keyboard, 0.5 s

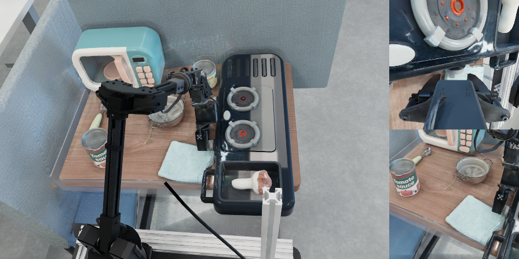R -72 713 504, 1 83 -56, -8 -56 -83, 39. Camera 744, -10 79 60, 99 13 0

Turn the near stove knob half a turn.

> d5 s1 x15
